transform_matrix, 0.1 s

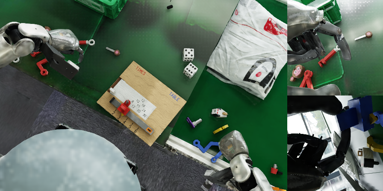R 385 -333 31, 38 -41 -83, 50 85 -19, 22, tips 91 101 104, 39 137 133, 15 103 70, -4 109 76, -20 104 68. L 375 314 165, -26 -16 -95, -89 43 17, 38, tips 96 -103 97, 41 -149 135, 15 -102 70, -3 -112 70, -17 -107 70. Camera 141 -94 1157, 24 13 -96, 47 -88 0
right matrix: -0.780 0.498 0.379 0.385 0.342 0.846 -0.408 -0.333 -0.524 -0.189 -0.831 0.031; gripper: 0.022; thumb: 0.091 0.101 0.104; index: 0.039 0.137 0.133; middle: 0.015 0.103 0.070; ring: -0.004 0.109 0.076; little: -0.020 0.104 0.068
left matrix: -0.381 -0.886 -0.263 0.375 -0.888 0.430 -0.163 0.314 0.258 0.172 -0.951 0.165; gripper: 0.038; thumb: 0.096 -0.103 0.097; index: 0.041 -0.149 0.135; middle: 0.015 -0.102 0.070; ring: -0.003 -0.112 0.070; little: -0.017 -0.107 0.070

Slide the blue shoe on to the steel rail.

right matrix: -0.787 0.472 0.397 0.379 0.321 0.863 -0.391 -0.312 -0.527 -0.180 -0.830 0.036; gripper: 0.000; index: 0.039 0.136 0.132
left matrix: -0.381 -0.886 -0.263 0.376 -0.888 0.430 -0.163 0.314 0.258 0.172 -0.951 0.165; gripper: 0.042; thumb: 0.095 -0.103 0.097; index: 0.041 -0.149 0.134
